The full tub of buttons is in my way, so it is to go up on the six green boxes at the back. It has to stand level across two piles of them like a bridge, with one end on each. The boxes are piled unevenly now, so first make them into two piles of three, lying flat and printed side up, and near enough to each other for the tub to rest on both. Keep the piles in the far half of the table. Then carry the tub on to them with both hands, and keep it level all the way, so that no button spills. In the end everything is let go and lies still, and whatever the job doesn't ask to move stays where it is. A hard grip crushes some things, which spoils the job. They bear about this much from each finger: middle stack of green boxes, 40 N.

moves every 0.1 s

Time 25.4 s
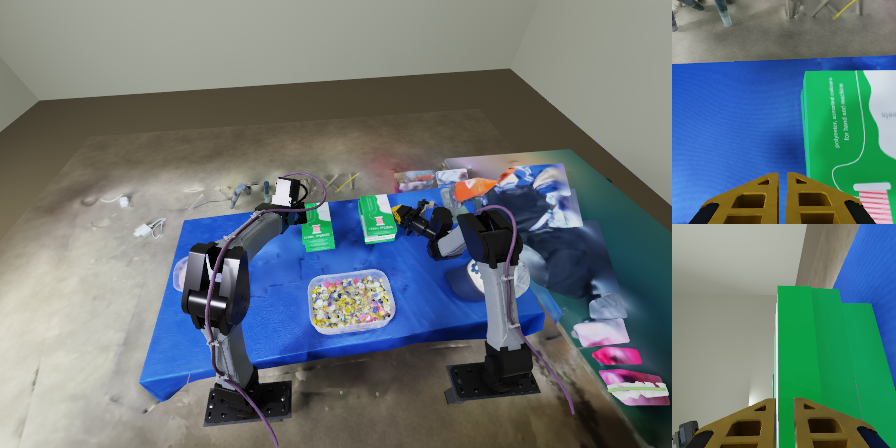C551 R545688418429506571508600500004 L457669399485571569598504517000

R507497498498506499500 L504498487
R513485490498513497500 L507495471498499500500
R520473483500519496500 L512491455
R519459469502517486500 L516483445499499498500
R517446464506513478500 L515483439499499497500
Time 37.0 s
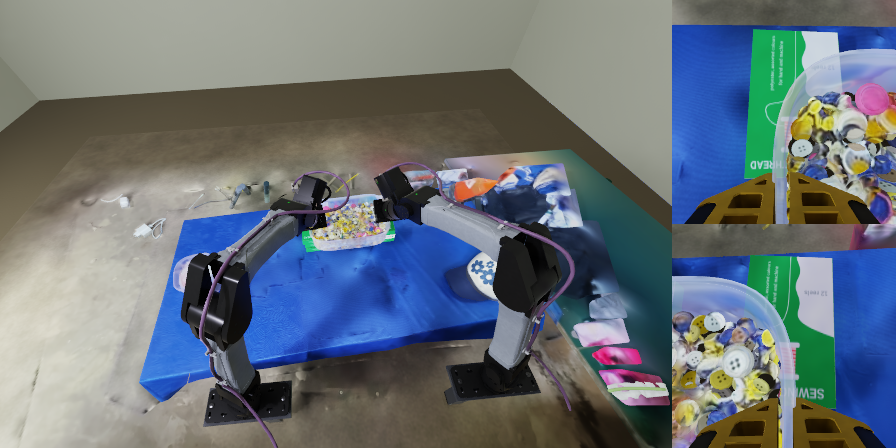C551 R536662396490574567599502514002 L473661387488577563598500519002

R492514538495498502499 L500513536495501499498
R493515537495498502499 L499515535495500498498
R493517534495498502499 L498517532495500499498
R492519533495498502499 L498518531495500499498
R492522530495498503499 L498520527495500499498
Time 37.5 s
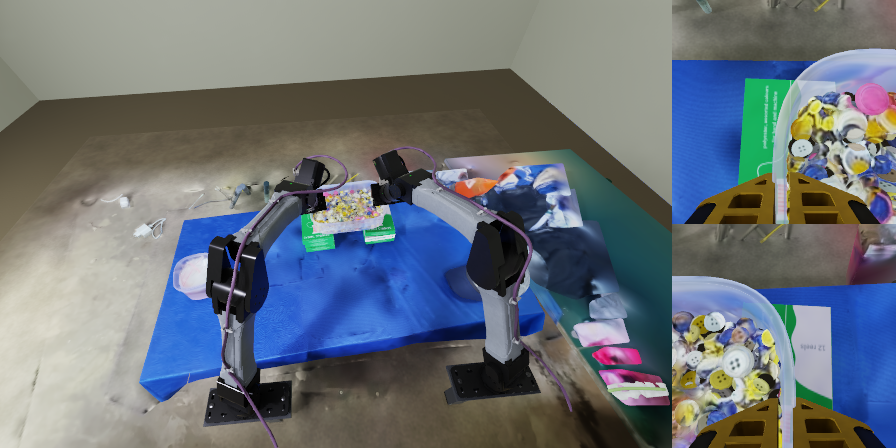C551 R535661412490574567599501514002 L473661403488577563598500519002

R492523527495498503499 L498522525495500499498
R493527520495498503499 L498526518495500499498
R493530515495498503499 L499529514495500499498
R493533509495498503499 L499532507495500499498
R493533506496498503499 L498532505496500499498
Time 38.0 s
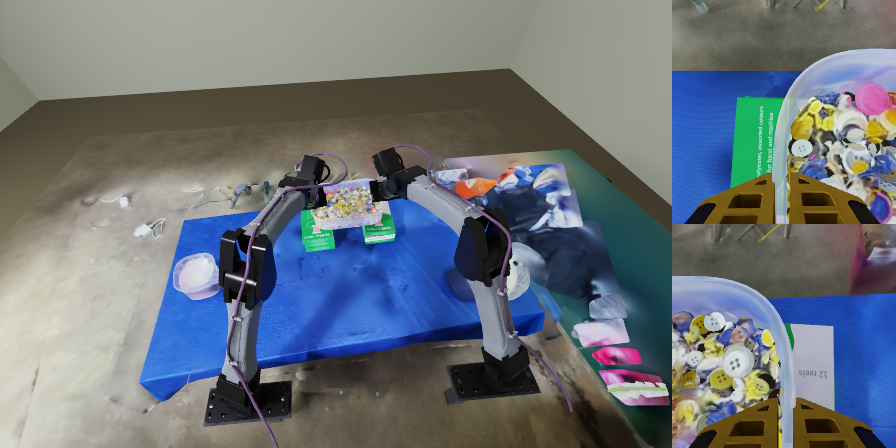C551 R535666418490575565599501514002 L473666409488578562598500519002

R492530505497498503499 L498529503497500499498
R492529504497498503499 L498528503
R492529504497498503499 L498528503
R492528504497499504499 L498527502
R492527503497499504499 L498526502
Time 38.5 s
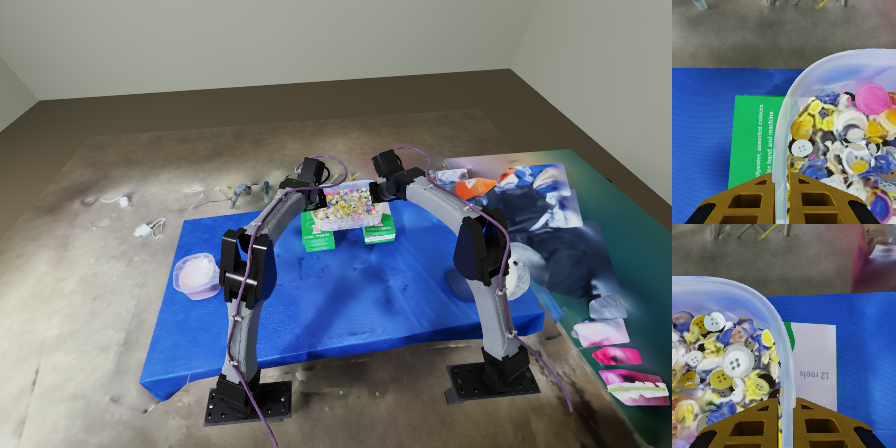C551 R535668419490575565599501514002 L473668409488578561598500519002

R493526503497499503499 L498525502
R493525503497498503499 L498524502
R493524503497498503499 L498523502
R493523502497499503499 L499523502
R495519501497499503499 L500519501497501499498
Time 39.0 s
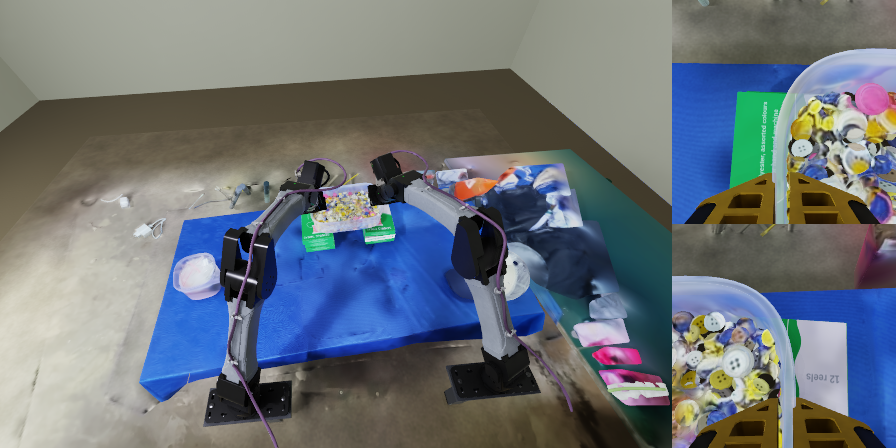C551 R534673419489576564599502515002 L471672410486579560598501520002

R497510500 L501511501
L502503501
L502502500
L503502500
L503502500
L503502500
L503502500
L503502500
L503502500
L502502500
L502502500
L502502500
L502502499
L502501499
L502501499
L502501499
L502502499
L502501499
L502501499
R500500499500500501527 L502501499500500499526
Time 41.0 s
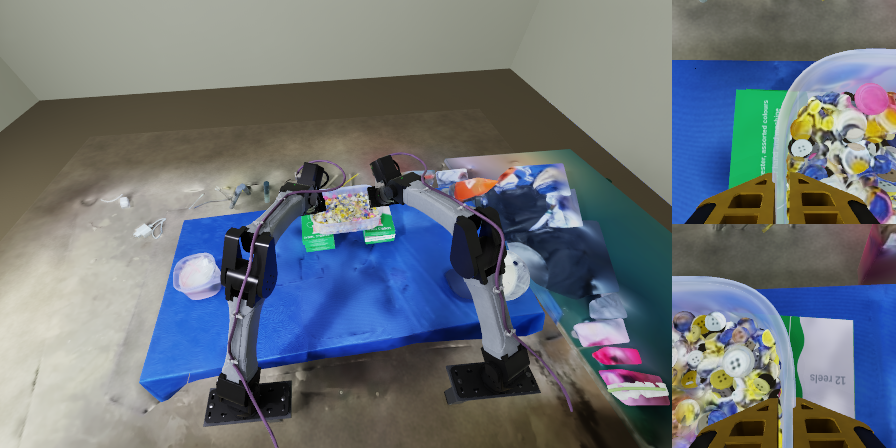C551 R533674420488576564599504515006 L471673410488579560598500519006

R500500499500500501527 L502501499500500499526
R500501497499500499517 L499501500500499501518
R497501493498498497500 L491501499500496505500
R496501492498498497500 L490501500501496505500
R498501493498498497500 L491501499500496505500
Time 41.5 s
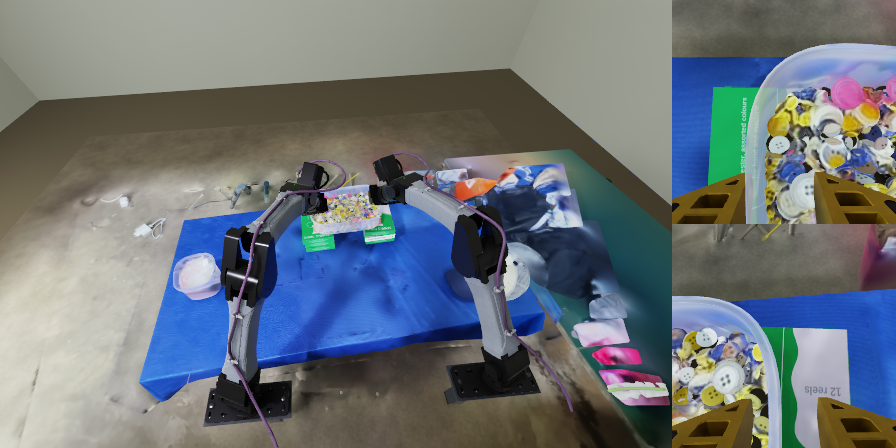C551 R535674422487575565599506513027 L474673410494580560599495516027

R499496493498498497500 L491497499500496505500
R499492493498498497500 L492493499500496504500
R498478494498498498500 L493480499500497503500
R498463497 L493468499500498503500
R498449497 L494456496499498503500
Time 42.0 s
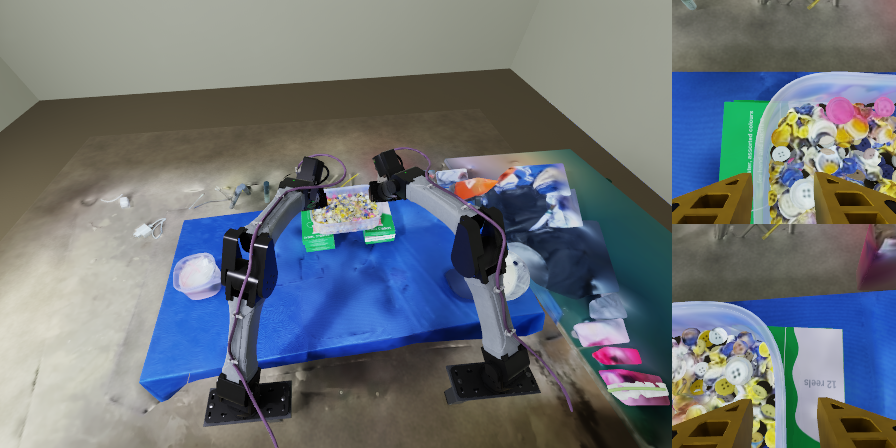C551 R534667421487575565599506513027 L474666412492578563598496517027

R499450493 L494453491497498503500
R502463480496499497500 L494462478495498503500
R504476471494499496500 L495474467493498504500
R505495466493499495500 L495490461491498504500
R506492467495499496500 L494485462494498503500
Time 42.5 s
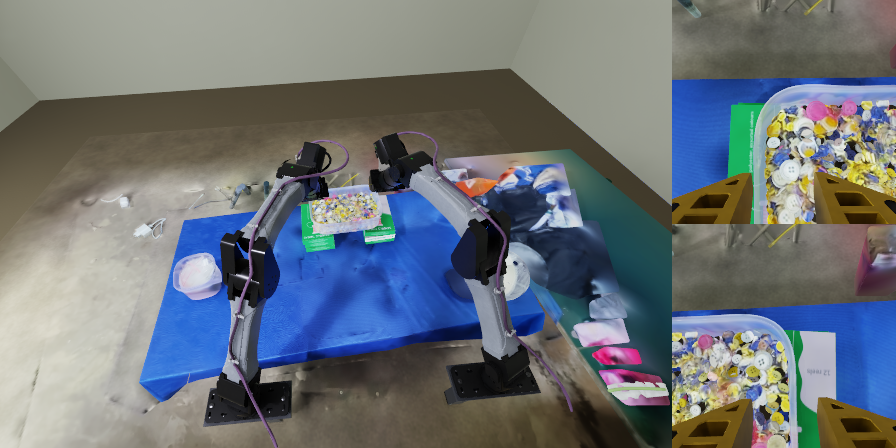C551 R534655417486576564599506515027 L475656409491578561599498517027

R507485476 L492481470498497502500
R505480488 L490478480500497501500
R504483493 L490481486501497501500
R504489494 L490485488500497501500
R504490495 L490485488500497501500
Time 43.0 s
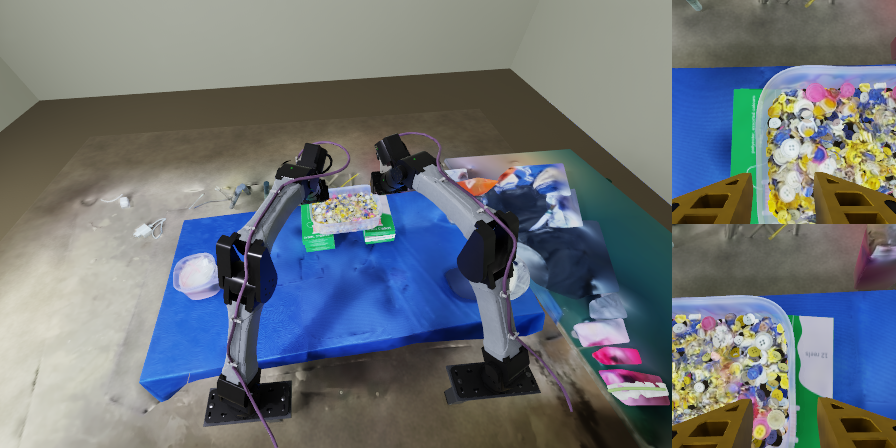C551 R534654413486577562599505516027 L476655404491580560599499516027

R504490495 L490485488500497501500
R504490495 L491486490
R503491496 L493490493
R502495498 L496496497
R502500499 L497503499
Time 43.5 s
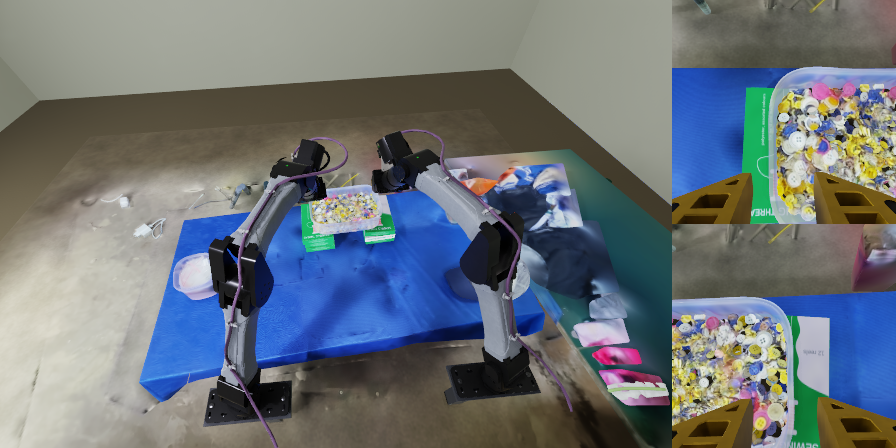C551 R535651411486576563599505515027 L474649402489579561598499518027

R501503500 L498505500
R501503501 L499505501
L500504502
L501503502
L501503502
L501503502
L501503502
L501502502
L501502502
L501502502
L501502502
L501502501
L501502501
L501502501
L501502501
L501502501
L501502502
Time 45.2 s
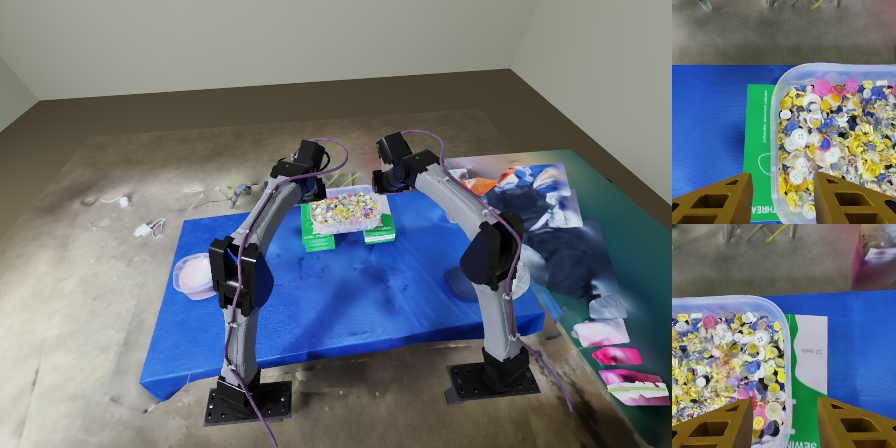C551 R535651411487576563599504515027 L474650401489579560598500519027

L501502502
L501501501
hold
L500497501
L500497501
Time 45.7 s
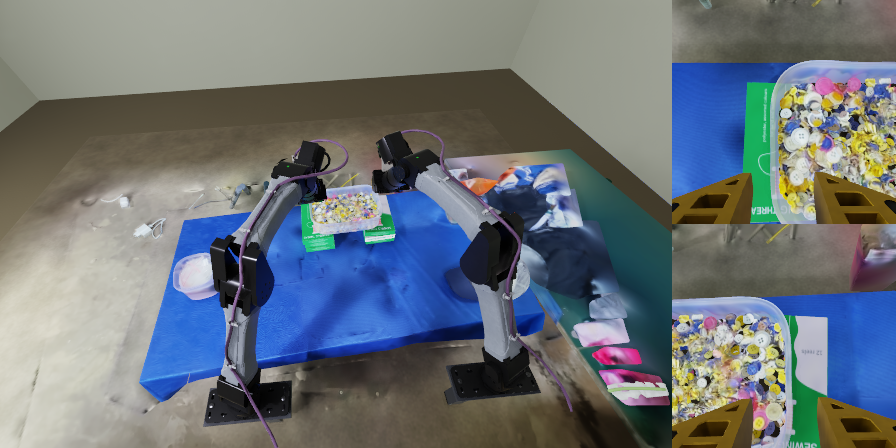C551 R535651411487576564599504515027 L474651401489580559598500519027

L500497501
L501497501
L500497501
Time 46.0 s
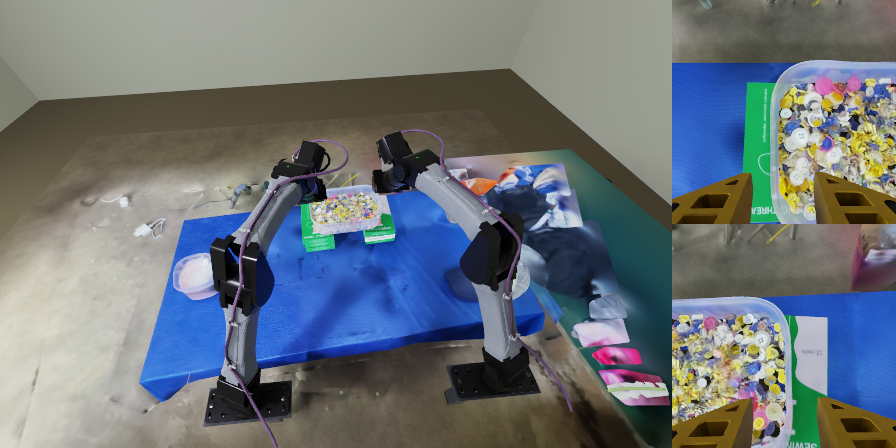C551 R535651411487576564599504515027 L474651401489580559598500519027

done
